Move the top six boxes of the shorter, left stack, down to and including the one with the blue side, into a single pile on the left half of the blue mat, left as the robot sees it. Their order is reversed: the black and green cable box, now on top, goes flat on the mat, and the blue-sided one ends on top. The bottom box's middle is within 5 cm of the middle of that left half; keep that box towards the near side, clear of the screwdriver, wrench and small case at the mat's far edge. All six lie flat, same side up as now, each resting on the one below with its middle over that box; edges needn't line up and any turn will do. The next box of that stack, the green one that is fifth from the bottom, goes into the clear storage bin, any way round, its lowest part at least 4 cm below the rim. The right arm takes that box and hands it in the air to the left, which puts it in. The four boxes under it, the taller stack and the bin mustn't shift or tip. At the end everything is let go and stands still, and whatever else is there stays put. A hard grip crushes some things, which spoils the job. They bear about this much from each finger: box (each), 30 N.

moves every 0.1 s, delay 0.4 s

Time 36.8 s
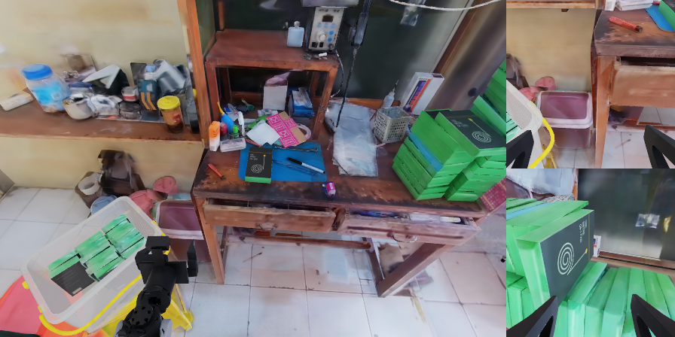C547 R639582350496529596497404528060e670521203 L451651326500533594600500500089e456644166 E500547

R502531502505499502500
R500521505506498502500
R500515504505498501500
R501513503503499501500
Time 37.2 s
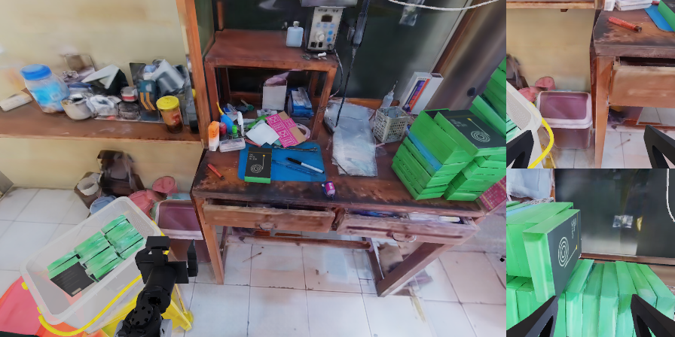C547 R639584346492514599498401513060e670522201 L451651326500533594600500500089e456644166 E500547

R500511502502500501500
R500511502502500501500
R500511501502499501500
R501511501502499501500
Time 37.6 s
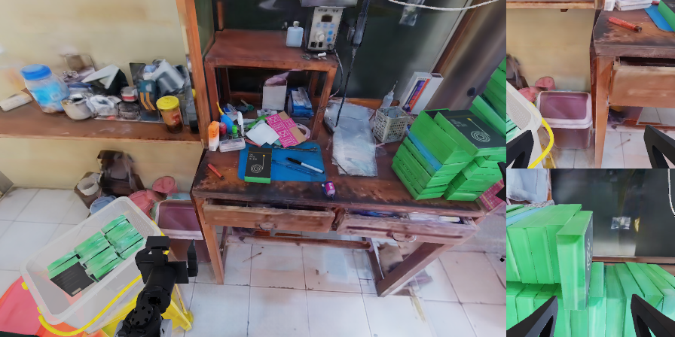C547 R640592347490506599500400506060e672531204 L451651326500533594600500500089e456644166 E500547

R501510501502499500500
R500508501
R499506500
R499503500
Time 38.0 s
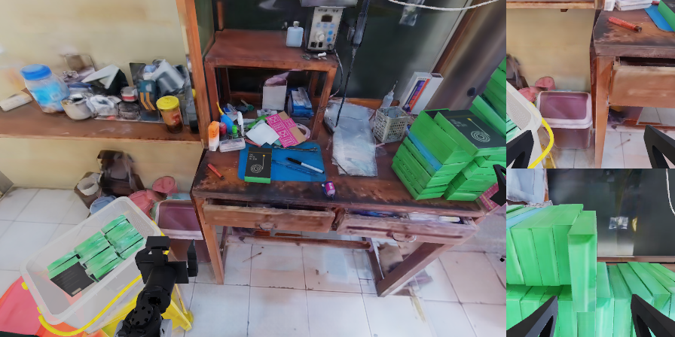C547 R640595348489502599501400502060e672535206 L451651326500533594600500500089e456644166 E500547

hold
hold
hold
hold
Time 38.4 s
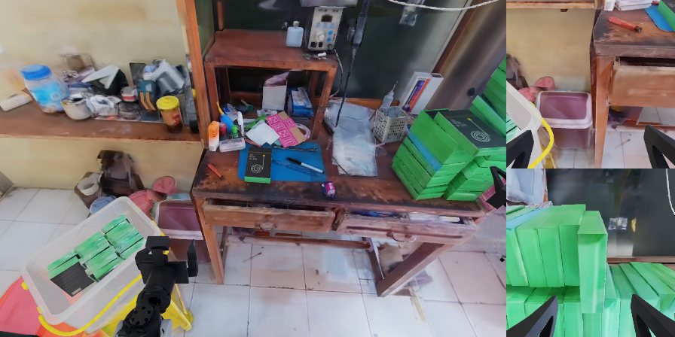C547 R640597349488500599501400500060e672537207 L451651326500533594600500500089e456644166 E500547

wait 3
R499500504
R498500509500501500500
R497499516
R495497521501501501500
R495497524501502501500
R494497524
R494497519
R496497515501501500500
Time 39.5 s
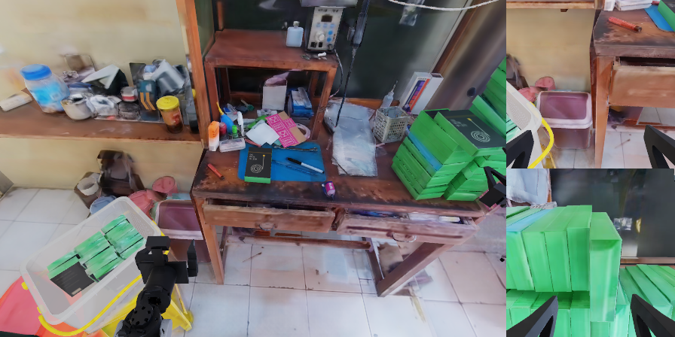C547 R639599352489502599501400502060e673541209 L451651326500533594600500500089e456644166 E500547

R499498508501501500495
R501496504501501500495
R500497501500500500491
R501496501501500500491
